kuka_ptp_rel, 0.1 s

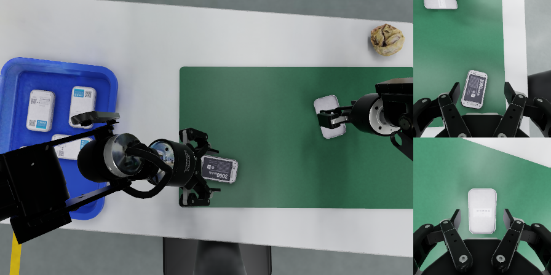R joints 62 -20 -24 47 -69 29 -1, 392 -265 61, 17 6 -98, 32 -95 0, 74. L joints -61 17 9 -81 -60 25 24, 244 16 128, -16 -57 -81, -97 -7 24, 76. Camera 307 31 695, 1 1 -100, 4 -100 -1

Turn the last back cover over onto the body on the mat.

R: GRIP(74.3)
L: PTP_REL {A1 0.29, A2 1.44, A3 -0.26, A4 0.43, A5 -3.01, A6 -1.08, A7 1.79}
L: GRIP(76.0)
